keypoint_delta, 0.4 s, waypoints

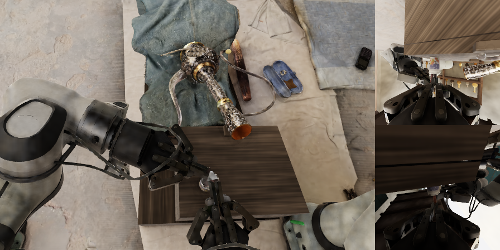R 93 477 74, -21 -33 92, -97 -2 -23, 7. L 72 492 106, 94 14 -32, 32 4 95, 6. Camera 885, 8 92 37, 100 -9 0

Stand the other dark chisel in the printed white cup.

R504511501500506502513506506 L500500500497501495501501506
